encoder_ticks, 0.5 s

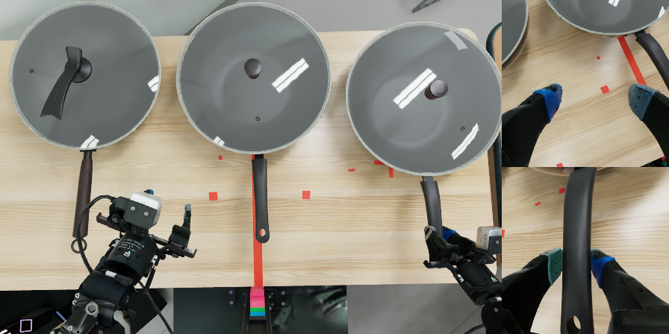R joints -27 56 0 63 72 35 -12, 224 -371 96, 69 25 -68, -2 -93 -36, 25. L joints 1 -56 22 124 -50 18 46, 293 146 215, 66 -26 -71, -36 -93 1, 65. Camera 294 -9 851, 9 1 -100, -2 -100 -2
1743,2689,2046,2770,2871,2447,1910,25,2059,1405,2297,3458,1482,2257,2576,65

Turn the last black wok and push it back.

1939,2660,1982,2697,2861,2443,1841,0,2059,1405,2297,3458,1482,2257,2576,66
